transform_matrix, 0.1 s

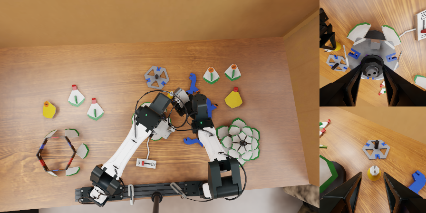R 445 -120 74, 61 54 -58, 66 -75 0, 46. L 330 -3 146, 2 0 -100, -81 59 -1, 44. Camera 271 -28 1115, 12 -2 -99, -4 -100 1
right matrix: 0.436 0.662 0.610 0.445 0.387 -0.750 0.537 -0.120 0.812 0.002 -0.583 0.074; gripper: 0.046
left matrix: -0.585 -0.811 0.017 0.330 -0.811 0.585 0.001 -0.003 -0.011 -0.013 -1.000 0.146; gripper: 0.044

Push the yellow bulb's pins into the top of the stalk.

right matrix: 0.444 0.650 0.617 0.456 0.378 -0.760 0.528 -0.115 0.812 -0.001 -0.583 0.069; gripper: 0.045
left gripper: 0.041
